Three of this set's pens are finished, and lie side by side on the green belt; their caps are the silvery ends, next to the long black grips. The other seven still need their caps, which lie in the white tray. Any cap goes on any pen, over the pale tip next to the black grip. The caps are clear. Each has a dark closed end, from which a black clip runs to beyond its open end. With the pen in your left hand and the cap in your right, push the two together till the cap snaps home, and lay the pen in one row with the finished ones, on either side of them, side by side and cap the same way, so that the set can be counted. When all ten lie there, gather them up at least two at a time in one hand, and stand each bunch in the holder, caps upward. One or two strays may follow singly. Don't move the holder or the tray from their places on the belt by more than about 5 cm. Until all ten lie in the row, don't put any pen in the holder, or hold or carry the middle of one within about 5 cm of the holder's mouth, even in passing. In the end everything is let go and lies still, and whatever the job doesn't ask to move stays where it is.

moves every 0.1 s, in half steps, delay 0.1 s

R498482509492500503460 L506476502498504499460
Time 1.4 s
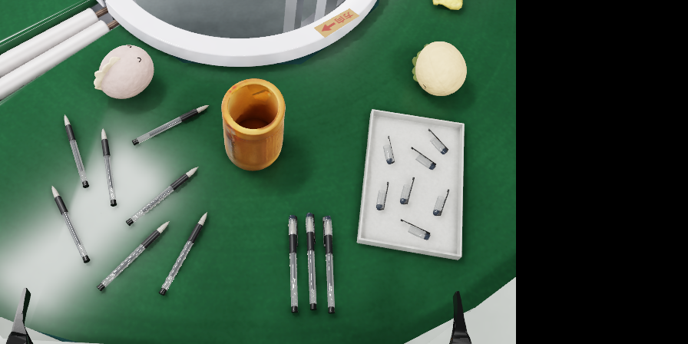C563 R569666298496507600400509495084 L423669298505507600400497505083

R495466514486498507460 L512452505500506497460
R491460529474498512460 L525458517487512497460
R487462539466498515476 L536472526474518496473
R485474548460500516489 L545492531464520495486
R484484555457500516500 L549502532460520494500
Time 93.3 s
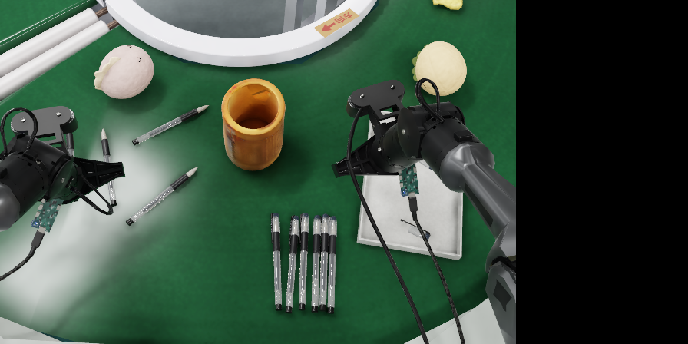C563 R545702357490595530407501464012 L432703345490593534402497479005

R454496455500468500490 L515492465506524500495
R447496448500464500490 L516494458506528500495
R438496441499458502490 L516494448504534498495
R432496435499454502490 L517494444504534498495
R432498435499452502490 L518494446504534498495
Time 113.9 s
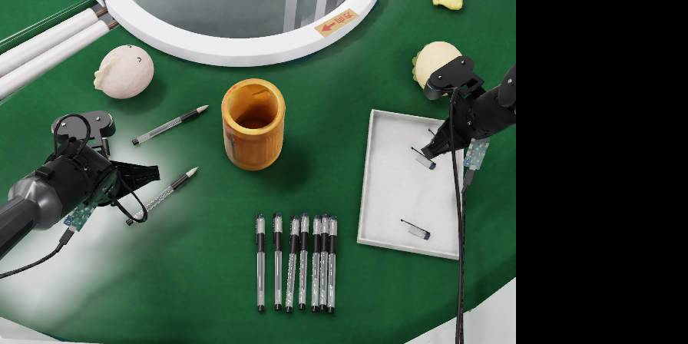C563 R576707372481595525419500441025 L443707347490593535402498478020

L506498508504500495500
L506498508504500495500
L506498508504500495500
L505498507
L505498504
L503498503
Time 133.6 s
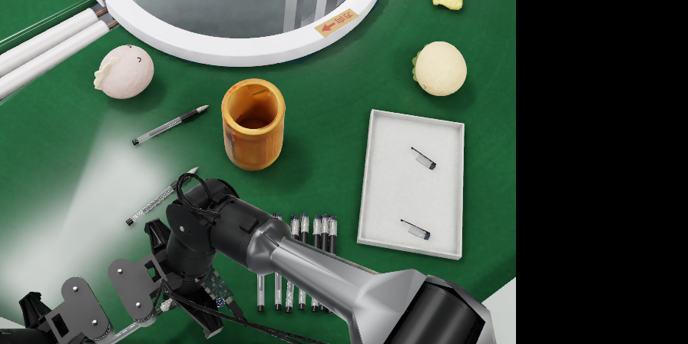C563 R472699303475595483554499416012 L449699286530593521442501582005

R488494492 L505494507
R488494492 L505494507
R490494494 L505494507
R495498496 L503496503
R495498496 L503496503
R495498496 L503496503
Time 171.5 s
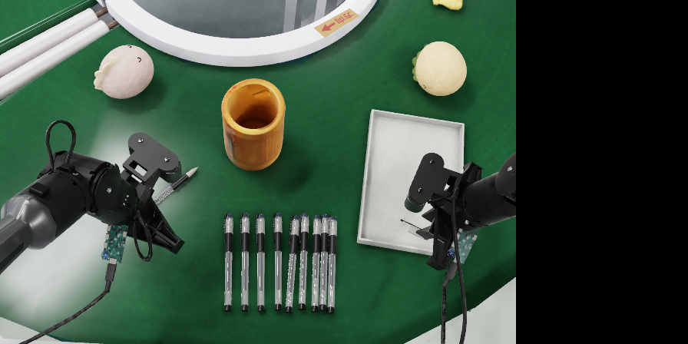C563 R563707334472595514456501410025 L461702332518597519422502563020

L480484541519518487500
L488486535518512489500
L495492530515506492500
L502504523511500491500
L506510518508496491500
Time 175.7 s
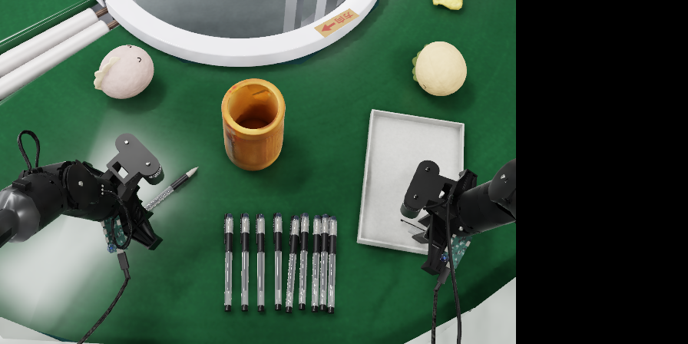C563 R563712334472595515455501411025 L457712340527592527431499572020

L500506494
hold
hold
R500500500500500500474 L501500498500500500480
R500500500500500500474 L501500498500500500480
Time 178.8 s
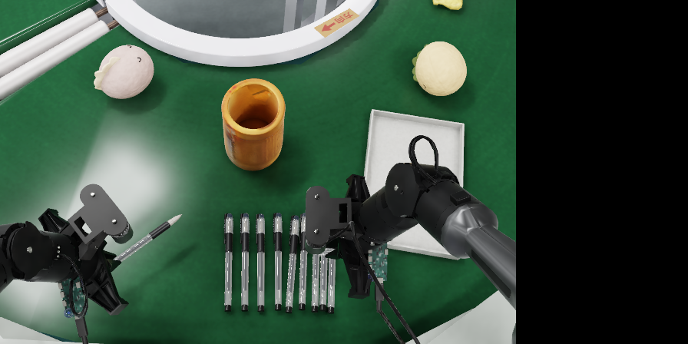C563 R526701321468595502496501400012 L450700315528592526435498576005

R442490487500484500490 L490502457496504499496
R437490485500482500490 L490502454494504500495
R432490483501478498490 L489502448494504500495
R444490488501482498490 L490504454494504500495
R438490486501480498490 L490506451494506500495
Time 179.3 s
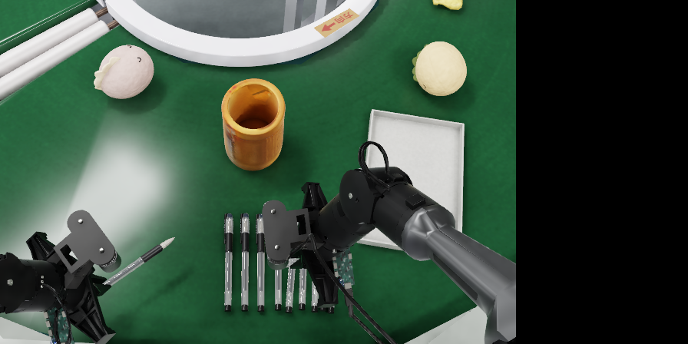C563 R513700317468595497511500401012 L448699306529592526437498578005

R431488482500480500490 L488506447494506500495
R442488487500484500490 L490506454494506500495
R437488485500482500490 L490506451493506502495
R429486484501478498490 L488506447493506502495
R443486490503482500490 L490508454493504502495
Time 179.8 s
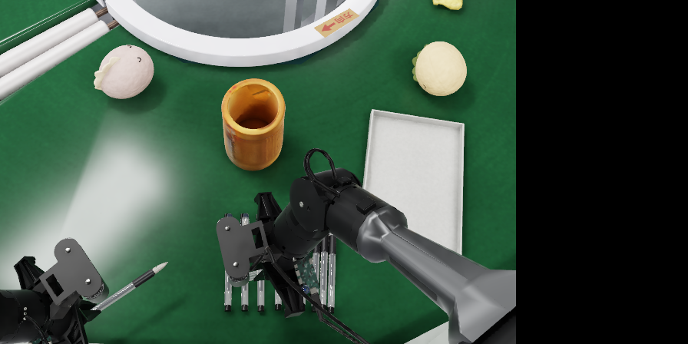C563 R500700313469595491526500403012 L446698297531592526440498580005

R438486483503482500490 L488510450493504502495
R435486483502480501490 L487510448493506502495
R441484488502484501490 L488512453490506502495
R447482488502484501490 L488512455490506502496
R454482489503486500490 L490510460490504502495
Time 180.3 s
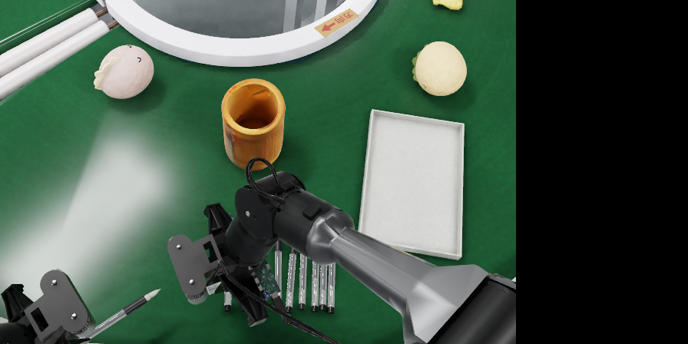C563 R486701309471595487540499408012 L444698289532591526441497581005

R461482493504488501490 L492510464490504502496
R466480494503490503490 L492512469490504502495
R469480497503492503490 L492512472490504502495
R479478500503494503490 L494512479490504502495
R483478498 L503510487490502502495
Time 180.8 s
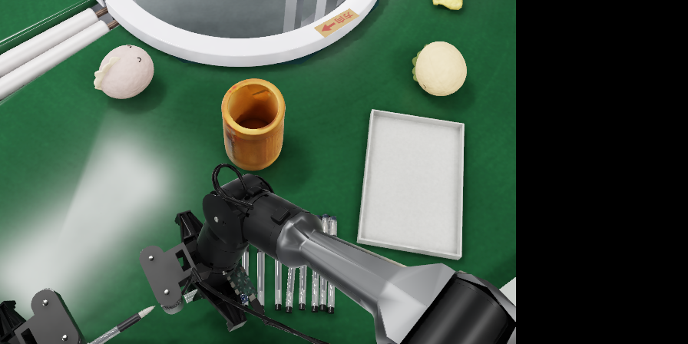C563 R479701306472595484547499412012 L442698284532591526443497582005

R484478497 L510510495490502502495
R487478499 L508510497490500502495
R487478499 L510510504490498502495
R484478500 L512510508490498502495
R486478501 L509508508490498502495
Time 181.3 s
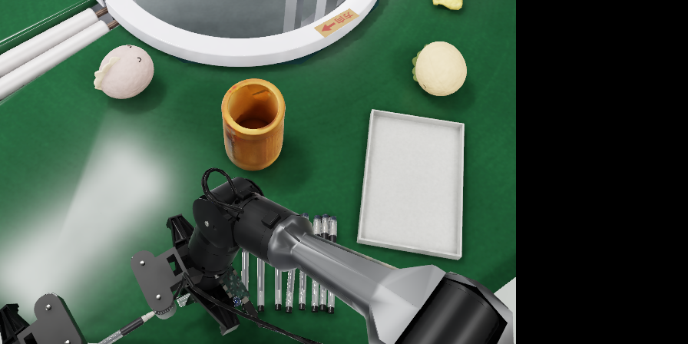C563 R477702305473595484548499412012 L444698283532591526444497583005

R489478501 L508506509493500502495
R489476501 L506504511493500502496
R492476503 L505504510495500503495
R493476505 L503504508495500503496
R495476506 L502504507493500502495
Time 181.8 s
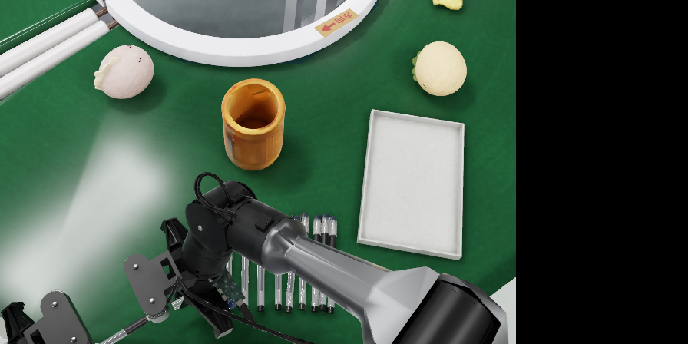C563 R476702304473595484548499412012 L445698283532591525444497583005

R495476506 L502504507493500502495
R496476507 L503504505493500502496
R496476505 L502504504
R496480505
R497484503
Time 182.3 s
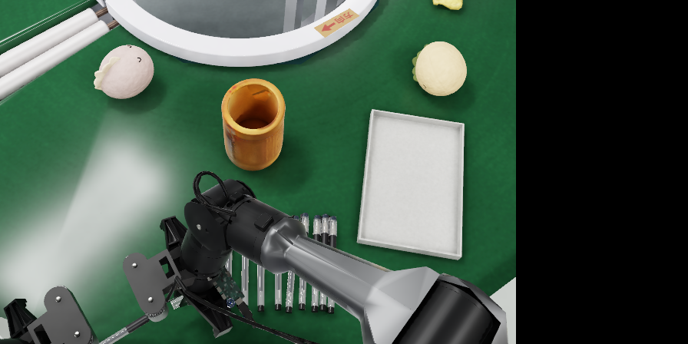C563 R475701304473595484548499412012 L445699284531592523444499583005

R497486503
R499490502
R500496500
hold
hold
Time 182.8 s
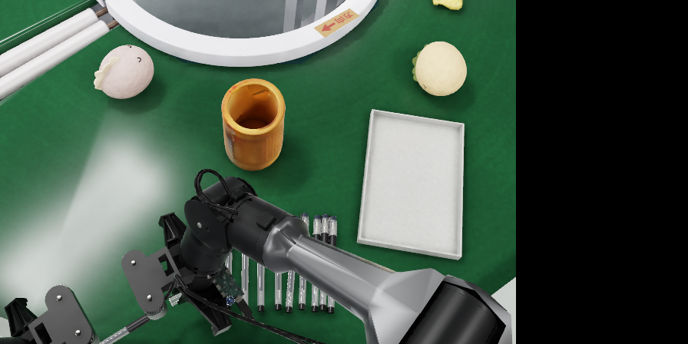C563 R475699305472595485548500412012 L445699284531592522444499583005

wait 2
R498502499 L503500503
R495500496 L505500504
R494500495 L507500504
R494500495 L507500504
R494500498 L506500502
R494500500 L504500501
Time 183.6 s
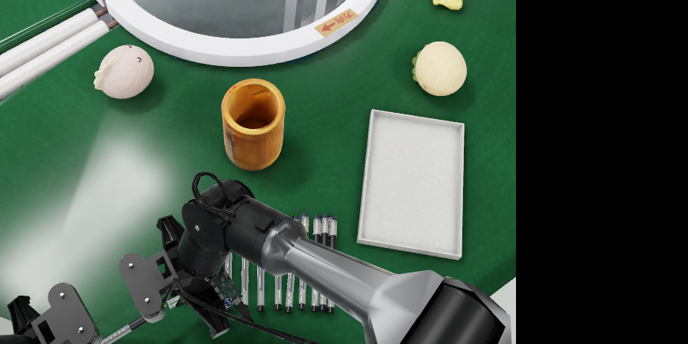C563 R474699304472595485548500412013 L446699285531592522444499583005

R494500500 L504500501
R494500500
R496500502
R496500502
R496500502 L502500501
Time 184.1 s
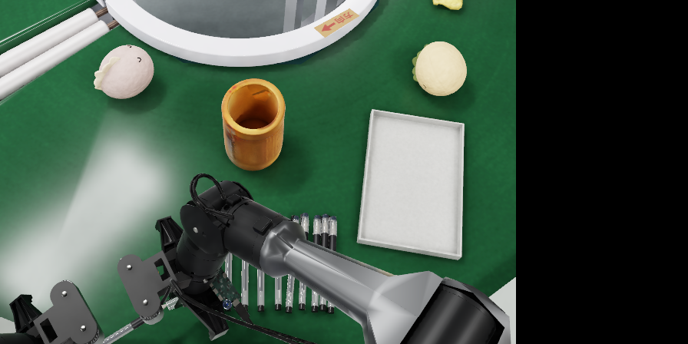C563 R474699303472595485548500412013 L446699285531592522443500582005

R496500502
R494502498 L505500504
R493502496 L507500504
R491504495498494499490 L509500505
R488504495498488499490 L509500508
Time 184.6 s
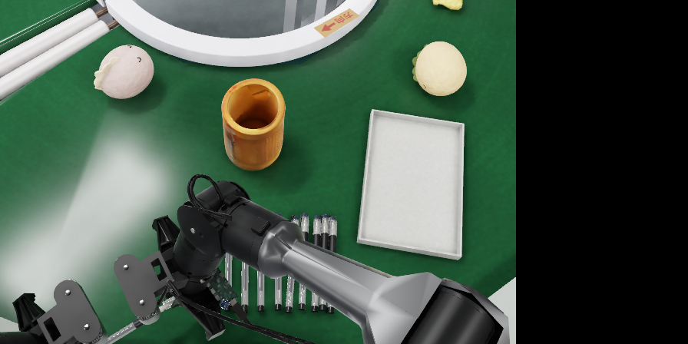C563 R473698303471595485548501412013 L447699286531592522444499583005

R490504494498486499490 L510500506
R488502492500486500490 L510500506
R491502492500490500490 L509500505
R488500492502492501490 L509498508
R488498492 L506496505
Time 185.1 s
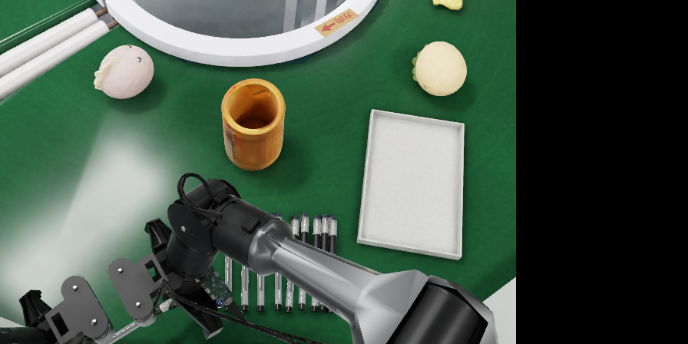C563 R472699303474595483553499415013 L449699287531593522443500582005

R491498495 L505498504
R490498494 L503496503
R490498494 L503496503
R491498495 L503496503
R492498493 L505496504
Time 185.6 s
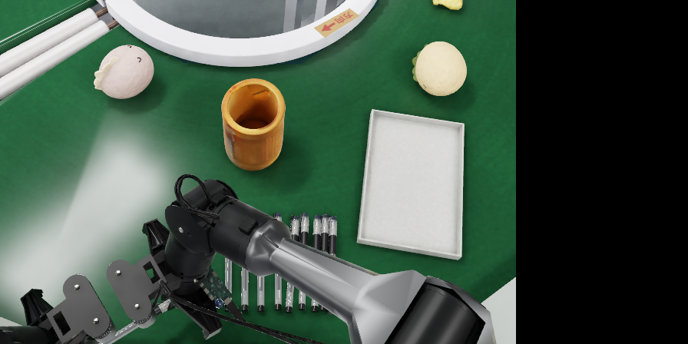C563 R472699303475595483554500416013 L449699287530593521443500582005

R492498493 L505496504
R495498493 L503496503
R494498495 L503496503
R494498495 L503496503
R495498496 L503498503
R495498496 L503498503
R495498496 L503498503
R495498496 L502498504
R497498497 L502498504
R497498497 L502498504
R496498499 L502498504
R496498499 L502498504
R497498497 L502498504
R497498497 L500498503
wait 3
R500498500499500502514 L499498502
R505498504499500502514 L496498499
R515488510499500502511
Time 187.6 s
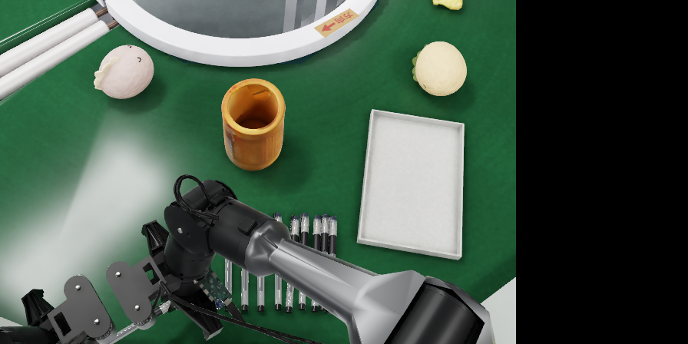C563 R470699301474595482556500417019 L449699288531592522444499583005

R542482531 L491508489
R573484547501514490500 L491510489493496505495
R595486556498524487500 L491510492490492505495
R614500554493536481500 L494508498486484507496
R625514551488544477500 L494506500482478508495
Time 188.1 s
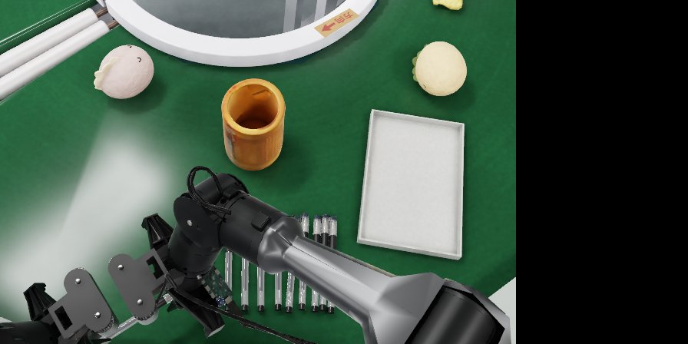C563 R473694303469594483552502415025 L451697290533591525441499581005

R627522547487550475500 L499506507481470510496
R624524544487550475500 L501504511481464513496
R618524541488550474500 L504504514483462514496
R613524540488552474500 L504504517485460514495
R610526538487552475500 L507504517488460514496
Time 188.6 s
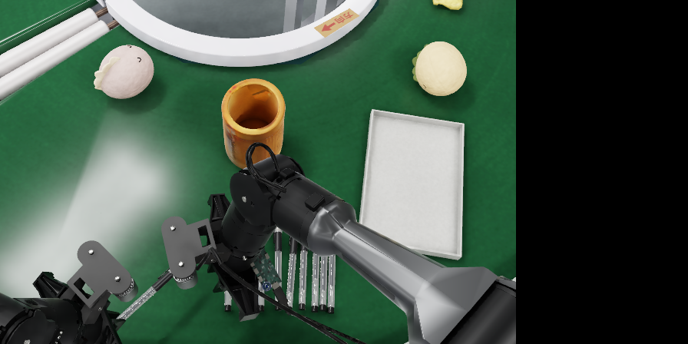C563 R489694309472595485524492403025 L456695295526594524425504566005

R610526535487552475500 L510504519493458515496
R606526534487552475500 L511504520494458516496
R604526532487552475500 L514502523498458517496
R601526530487552475500 L517504523498458517495
R600528526487552475500 L519506524501458517495
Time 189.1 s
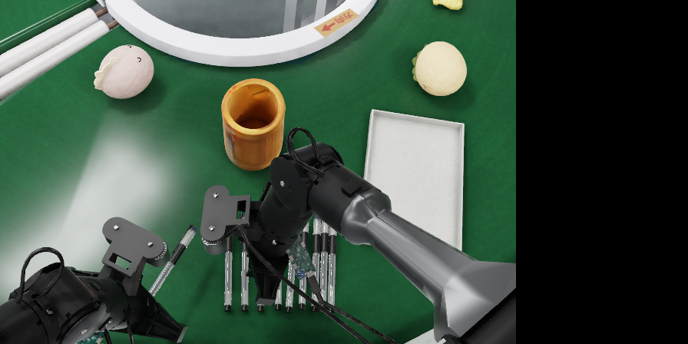C563 R501695315475596487491484402025 L465694301516595527410504543005

R597526523487552475500 L520512526502458515496
R595526522485552474500 L523516525505458515496
R591526521485550474500 L523522523508462512496
R586526517487548475500 L517524520509466511495
R576524510487536478500 L500514516508476512495
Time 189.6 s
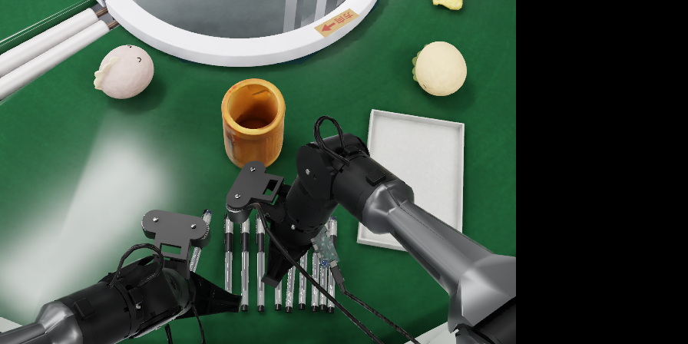C563 R509696319479597489458481411025 L477698305507595530401502516005

R573524508487534478500 L497510516511482509495
R573524508487532478500 L494506516511486509495
R574524506487532478500 L493506515511486509496
R570524505489524480500 L485500514511490509496
R565524504489522480500 L481498513511494509496
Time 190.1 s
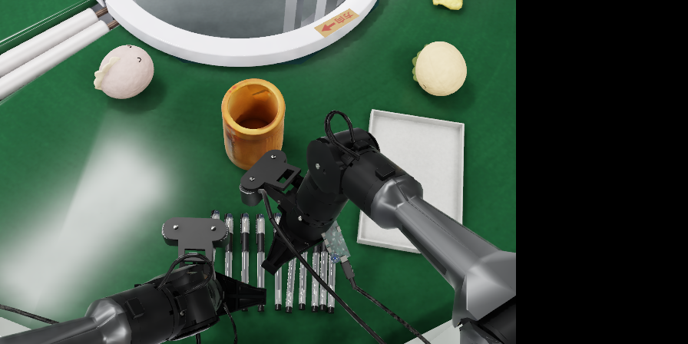C563 R513696321481598490440480422025 L484703307504595532400503503005

R564524503489520480500 L480496511512494511495
R564524503489522480500 L481496513512494511495
R563526504490520481500 L480494514512494511495
R564526505490520481500 L478492516511496509496
R564526505490520481500 L477492514511496509496
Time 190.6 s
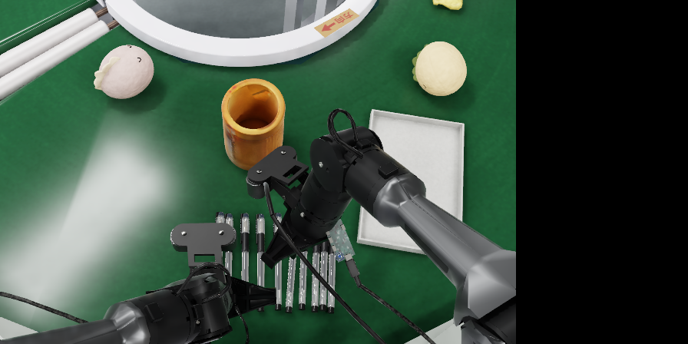C563 R515697321482598490431481430025 L487706307503594534400504498005

R561524503490514481500 L474488512509498511496
R560524502490510484500 L471486512511498512496
R557524502490506484500 L468482512511500512495
R555524500490506484500 L465482512511500512495
R555524500490504484500 L464482514509500514496
